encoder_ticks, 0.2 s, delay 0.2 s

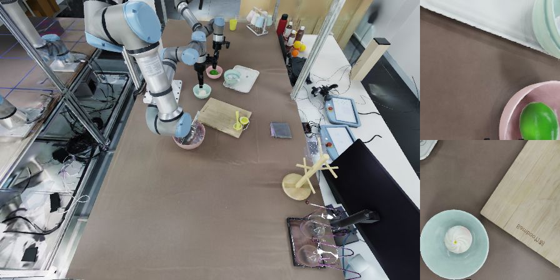R joints 22 -55 120 -113 105 64, 297 -108 181, 0 -1 -100, 16 -99 1, 68. L joints -38 -100 -102 -126 -126 -62, 386 286 72, -5 -31 -95, -14 -94 32, 30. Camera 408 -1129 1009, -2 57 -82, 100 5 1
2299,1419,3416,765,3239,2780,68,1610,913,887,614,617,1338,30

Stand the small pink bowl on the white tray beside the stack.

2299,1419,3416,765,3239,2780,68,1614,905,907,602,620,1336,30
